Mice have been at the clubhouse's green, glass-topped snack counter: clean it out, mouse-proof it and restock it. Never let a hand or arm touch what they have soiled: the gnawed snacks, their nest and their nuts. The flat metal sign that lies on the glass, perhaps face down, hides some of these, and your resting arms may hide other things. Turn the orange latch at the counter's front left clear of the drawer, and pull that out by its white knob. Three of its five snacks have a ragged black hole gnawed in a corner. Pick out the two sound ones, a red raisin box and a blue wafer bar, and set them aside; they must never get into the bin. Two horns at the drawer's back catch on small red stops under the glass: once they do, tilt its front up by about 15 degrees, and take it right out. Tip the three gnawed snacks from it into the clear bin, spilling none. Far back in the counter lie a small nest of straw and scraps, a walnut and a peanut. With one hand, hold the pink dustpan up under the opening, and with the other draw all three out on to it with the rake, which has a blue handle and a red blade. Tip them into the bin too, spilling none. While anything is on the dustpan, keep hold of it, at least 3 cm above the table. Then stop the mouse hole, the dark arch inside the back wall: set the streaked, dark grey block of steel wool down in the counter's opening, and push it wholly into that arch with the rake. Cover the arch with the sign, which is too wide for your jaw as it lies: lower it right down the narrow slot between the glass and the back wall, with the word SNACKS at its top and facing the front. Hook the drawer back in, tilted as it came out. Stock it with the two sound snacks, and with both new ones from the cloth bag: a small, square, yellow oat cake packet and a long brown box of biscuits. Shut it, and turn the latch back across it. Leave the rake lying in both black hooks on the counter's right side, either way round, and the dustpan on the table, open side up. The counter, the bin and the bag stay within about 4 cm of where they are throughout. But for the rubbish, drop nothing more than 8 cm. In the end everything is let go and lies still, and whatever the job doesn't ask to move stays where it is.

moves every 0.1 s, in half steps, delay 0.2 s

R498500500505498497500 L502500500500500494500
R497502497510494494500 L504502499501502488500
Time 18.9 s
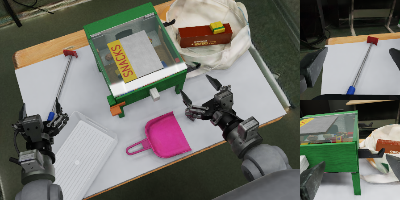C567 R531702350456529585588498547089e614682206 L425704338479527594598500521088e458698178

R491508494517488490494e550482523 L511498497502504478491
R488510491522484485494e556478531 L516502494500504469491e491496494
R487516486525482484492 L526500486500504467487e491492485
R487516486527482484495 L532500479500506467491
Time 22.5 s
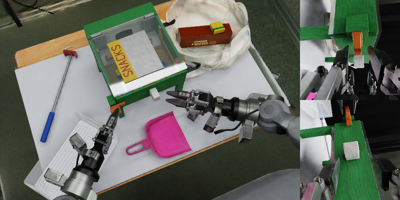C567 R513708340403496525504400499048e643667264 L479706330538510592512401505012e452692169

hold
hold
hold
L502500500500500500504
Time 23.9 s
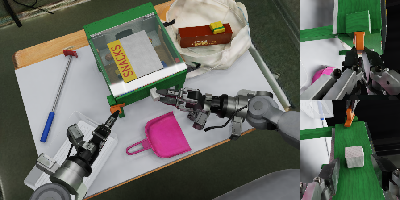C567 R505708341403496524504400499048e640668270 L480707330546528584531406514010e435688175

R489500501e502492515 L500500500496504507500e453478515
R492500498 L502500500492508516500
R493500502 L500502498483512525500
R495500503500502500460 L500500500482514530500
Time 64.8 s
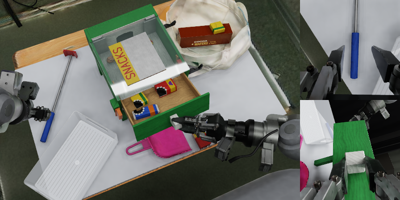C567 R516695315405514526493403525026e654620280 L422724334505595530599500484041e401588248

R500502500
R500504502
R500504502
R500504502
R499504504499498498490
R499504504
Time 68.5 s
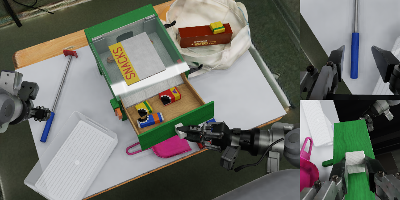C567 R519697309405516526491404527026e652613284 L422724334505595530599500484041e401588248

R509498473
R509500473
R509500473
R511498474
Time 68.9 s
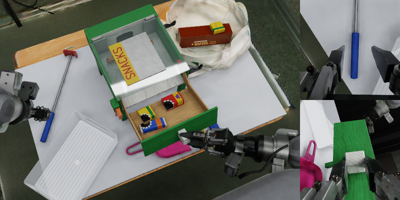C567 R521697305405516526491404527026e651610286 L422724334505595530599500484041e401588248

R511496472
R512498470
R507498479
R504498483
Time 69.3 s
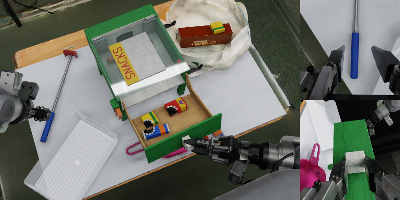C567 R524697300405516526491404527026e650607288 L422724334505595530599500484041e401588248

R504494483
R507494481
R506496483
R504496485
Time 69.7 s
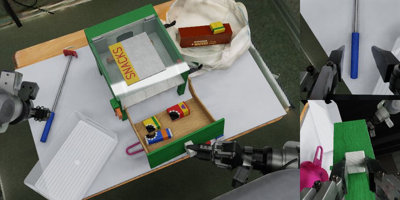C567 R525696297405516526491404527026e649606289 L422724334505595530599500484041e401588248

R504496485
R504496485
R503496488
R500496494
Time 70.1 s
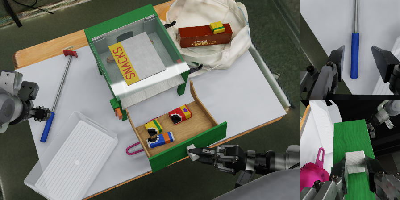C567 R526696295405517526491404527026e648605290 L422724334505595530599500484041e401588248

R499496496
R499496498
R499496498
R499496498
R499496498
R499496498
R499496498
hold
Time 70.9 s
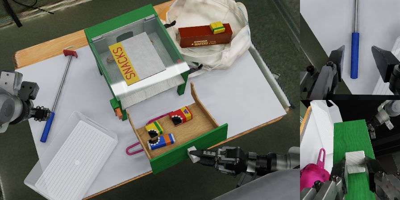C567 R526696294405516526491404527026e648605290 L422724334505595530599500484041e401588248

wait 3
R501498496
R502496492501498502490
R499490481503496503490
R494488474504494501490 Le515484514
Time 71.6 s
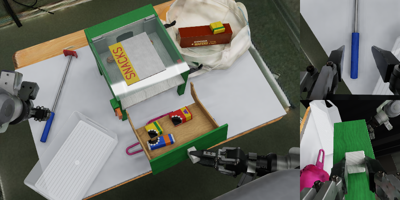C567 R526695293404515525492404526026e648605291 L422724334505595530599500484041e402587248

R479486460504488501490 Le518480517
R467484452503486503490
R454484453503486503490
R446486453501484502490
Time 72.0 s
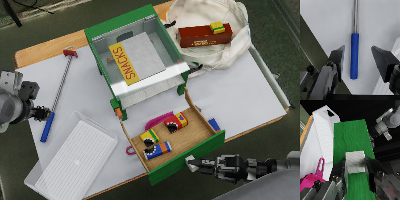C567 R523693285403514518490403522026e649606290 L422724334505595530599500484041e403586250

R455486466501488504490
R454484470501488504490 Le514488512
R448488462501484502490 Le515486514
R454484472501488502490
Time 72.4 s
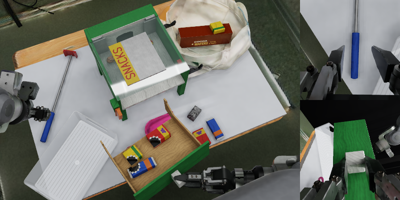C567 R515692277401513509489403521026e652612285 L423724334505595530599499484041e404585250

R450482477501488502490
R442484469501484502490
R453480484502490507490
R450484502501490504490
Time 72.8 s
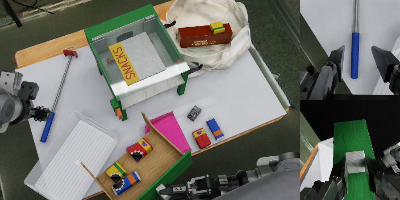C567 R504691267401514495485403519026e655627276 L422724334505595530599500484041e405583252

R439492505500482500490 Le510490509
R429484527500484502490 Le512490509
R430486546500486502490
R453490538501490502490
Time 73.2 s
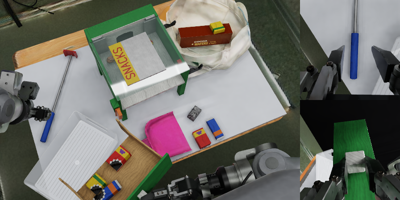C567 R493690267402515484482403519026e652646269 L423724334505595530599500484041e406583252

R455488538500492500490 L501510502
R449492537496488493490 L502518507
R446480540492490490490 L502540509
R454474536491494487490 L502554515498502500500
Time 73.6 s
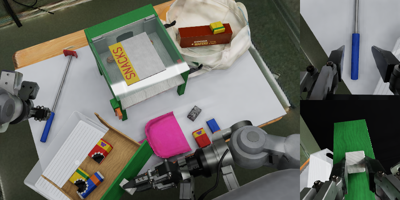C567 R485689273404516477479404520026e644661272 L422725335505595530599500484041e407583254

R465472524490496483490e459514564 L503558513
R470470519487498478490e459506564 L502552517
R473468518487498478490 L501544513
R471466517487498480490 L501538511
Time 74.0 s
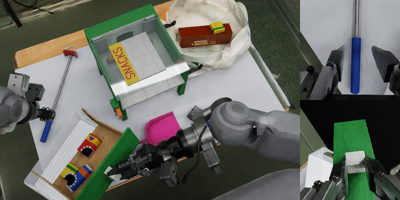C567 R477686279408527471466410528026e634668283 L423735337506595529599499483041e408590259

R468470519487498478490 L500524506e495526505
R466474520487500478490 L501514504e494518500
R466472520487500480490 L500506502500500500460
R466476520487498480490 L500504500500500500460
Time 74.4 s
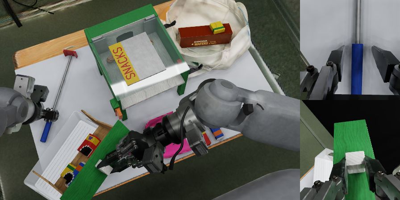C567 R471681283415541467449423539026e622671296 L423741339506595529599499483041e408596263

R465476522487498480490 L500502500500500500468
R465478522487498480490 L500502500500500500485
R465478522487498480490 L500502500500500500484
R466482520488500482490 L500502498500500500484
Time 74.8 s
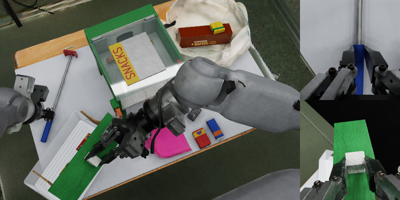C567 R467678286421549462438436545026e610672305 L423741340506595529599499483016e408596263

R476486512492500490490
R483490510494498490490
R483492510493498488490
R481490510492500490490
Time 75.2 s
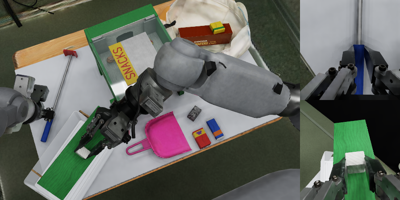C567 R462676289427555459431447550026e598670313 L423741340506595529599499483016e408596263

R486492507494500492490e483472527
R488496505494498492490e487468528
R489500512496498491490
R489498512496500491490
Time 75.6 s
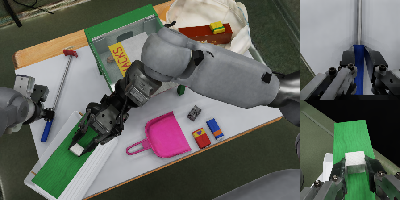C567 R458675291432558455428455552026e592666318 L423741340506595529599499483016e408596262

R491496502
R496496499496498499490e498478514
R496498499e502474515
R500502506
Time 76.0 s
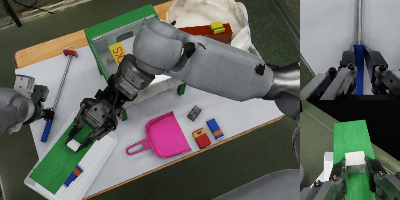C567 R457674291434559453426459553026e590663321 L423741340506595529599499483016e408596262

hold
hold
hold
hold
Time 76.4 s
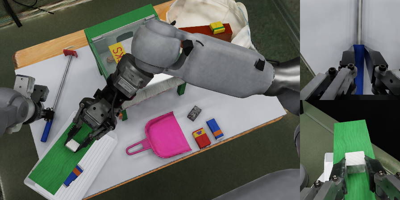C567 R456674292434559454426459553026e590660322 L423741340506595529599499483016e408596262

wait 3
R507496496503500503490
R517490490506502508490
R535480478514504518490
R547474469518504527490
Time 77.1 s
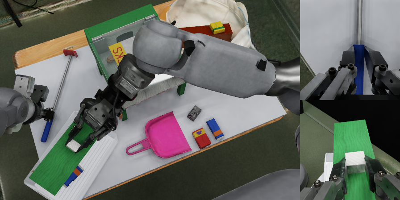C567 R458673291433559455427456553026e595660320 L423741340506595529599499483016e408596262

R557468465519500523490
R561466470520500520490
R539470483515500514490
R542474490513498505490
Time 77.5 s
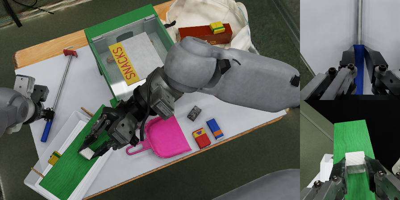C567 R468667286422552464437438546026e609660315 L423741340506595529599499483016e408596262

R550464498515498504490
R557460502517498504490
R561470505517498504490
R568480509517500506490
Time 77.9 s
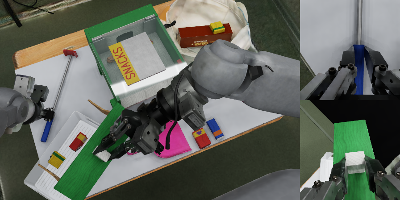C567 R478661285421552467438432539026e621654310 L423741340506595529599499483016e408596262

R570486510517502506490
R569500512517506506490
R571510514514506508490
R575518513513506505490
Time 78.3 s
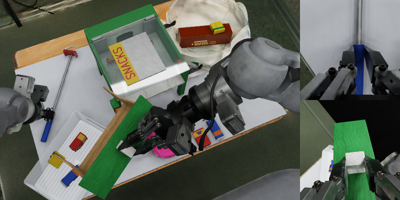C567 R491657287418551474443424530026e638641299 L423741340506595529599499483016e408596262

R572528516511508505490
R572536516512510503490
R575542515508510502490
R573548513506510501490
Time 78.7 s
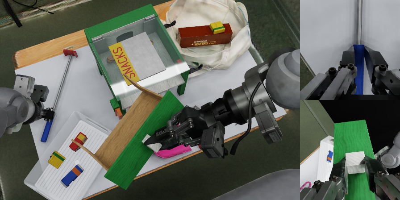C567 R502659290414547481450417525026e652617282 L423741340506595529599499483016e408596262

R570548516505512503490e482384440
R566542515507512506490e481416452
R542530507500508502490
R539528510499510504490 L500494500
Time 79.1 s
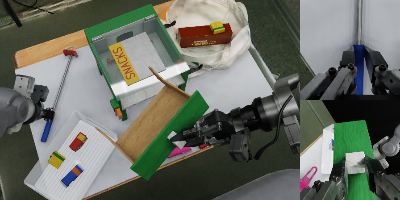C567 R517668294410543491456412521026e653587266 L423741340506595529599499483016e408596262

R547532516506510510490 L500488500
R563544520506514508490 L500484502
R537528516503510505490 L497486505
R538528514501510504490e492486508 L498474508
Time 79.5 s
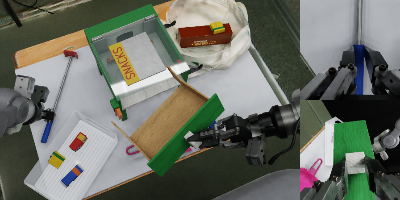C567 R526674296408538499462410520026e651582263 L424741338506596528598499483016e408595262

R545534518506510508490e492490514 L498462508
R561550520505514505490 L498454510
R559548519504514507490 L498454510
R557548519504514509490 L500454508
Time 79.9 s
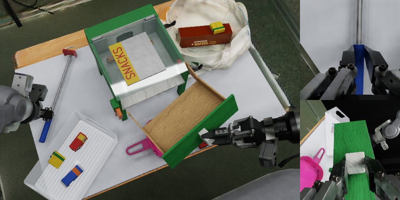C567 R534679300406534505467407518026e651580263 L423737338506596528598499483016e408593260

R557550519504514509490 L499452510
R557550519504514507490 L499452510
R557550519504514507490 L498452508
R555550518506514508490 L498452508
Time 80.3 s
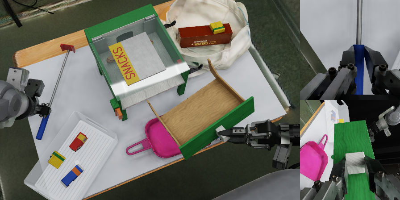C567 R545687304405528516475405517026e652585266 L424729338506596528598499483016e407588258

R555550518506514508490 L498460508
R556550516504514507490e503546538 L499468510
R556550516504514507490e503550538 L500472506
R556552516506514508490 L500480508e515478504
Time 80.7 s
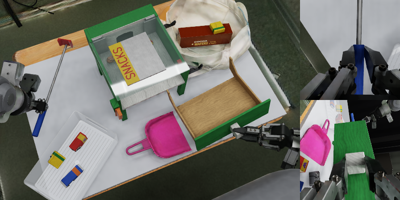C567 R558697310406519529484402513026e653594272 L423722339506596528598499483016e408583255

R555550518506514508490 L498488508e518480509
R555550518504514507490 L496490507
R555546518506514508490 L496490507
R555546518509514506490 L500490508
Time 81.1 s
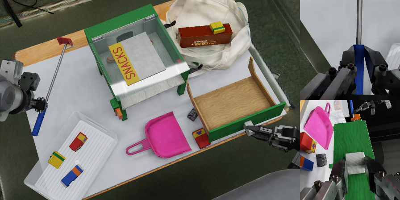C567 R569705315409512540491401510026e654604278 L423720338506596528599499483016e410580255

R553546518507514506490 L500492508
R555544518507516506490 L500492508e514486510
R557544519509516506490 L500494508e516486510
R554542516507514506490 L497494505
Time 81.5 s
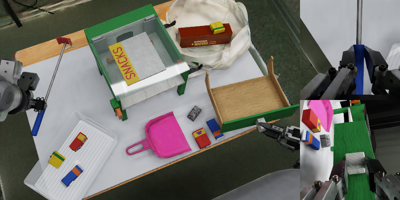C567 R581713321414504551498400504026e654616281 L424720339506596529599499483016e410580256

R548546514507514506490 L497494505
R544542515508514508490 L498494508
R548542512508516508490e518574414 L498494508
R551546509505514503490e515566419 L499494506
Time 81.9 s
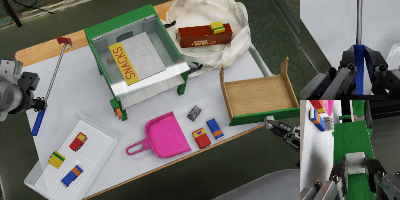C567 R587720324417499556502400501026e654627278 L423720339506596529599499483016e412579257

R540540504504510499490e507548440 L499494506e513490507
R517530504502506499490 L499494506e514488508
R503520503 L497494505
R500514500 L499494506
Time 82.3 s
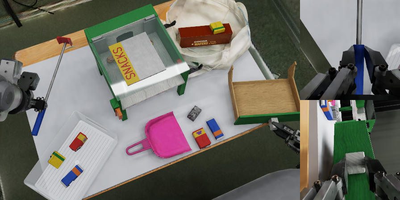C567 R593728326421496562503400498026e655638268 L424720339506596529599499483016e413578257

R500512502 L500494506
R500514502e499520473 L500494506
R500514500e500522469 L500494506
R504510501 L500494506
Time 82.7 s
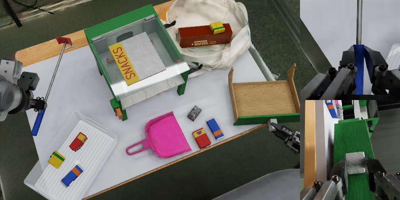C567 R593731326421496561503400498026e655641265 L423720339506596529599499483016e413577258

R502508500 L499496506
R500506500 L499498504
hold
Re500506485 Le507494506
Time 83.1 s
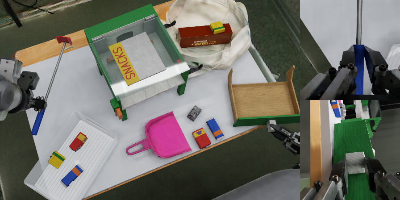C567 R594733326422496562503400498026e655644262 L423719339506596529599499483016e414577258

Re502506486 Le507494506
L496498501
L498498501
hold
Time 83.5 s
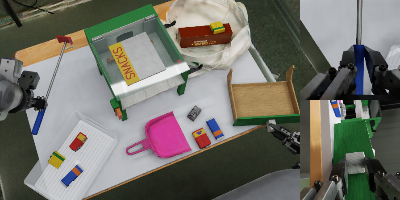C567 R594733326422496562504400498026e655645260 L424719339506596529599499483016e414577258

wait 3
R500500500500500500518
R500500500500500500518
R500500500500500500515
R500500498500500500506
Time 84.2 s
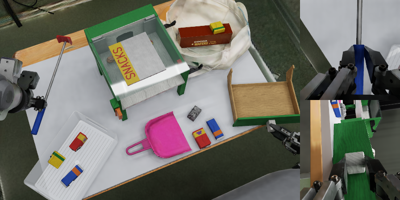C567 R594733326422496562504400498032e655645260 L424719339506595529599499483016e414577258

hold
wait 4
R516500487
R533498477
R546488466e509486463
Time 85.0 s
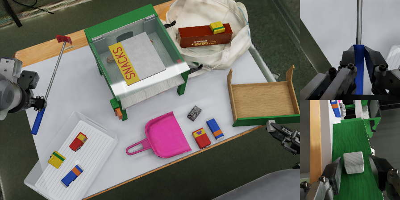C567 R594732325422495562504400497042e655644258 L423719339506595529599499483016e414577258

R550474459e514478429
R538478479
R508472494490508506500
R478458496481508510500
